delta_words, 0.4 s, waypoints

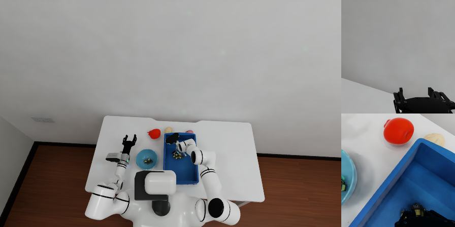R 51 1376 544, -14 96 25, 80 -4 60, 14. L -264 1263 610, 15 6 99, 92 -36 -12, 62. Camera 1417, 1 84 54, 100 -1 0

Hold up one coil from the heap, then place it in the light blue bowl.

R left 15 up 141 near 22 tipnear 5 cw 6 tipright 1 close 14
